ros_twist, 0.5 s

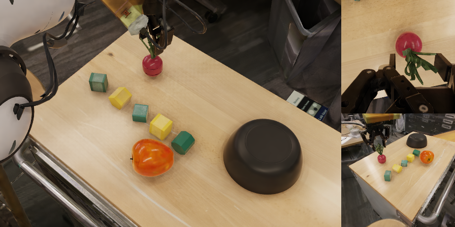R 688 147 103, -3 -1 -100, 26 97 -1, 57. Camera 193 -304 793, 44 35 -83, 62 -78 0

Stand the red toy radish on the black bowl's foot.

twist: {linear: {x: -0.002, y: -0.012, z: 0.086}, angular: {x: 0.00, y: 0.00, z: 0.00}}
gripper: {position: 0.000}
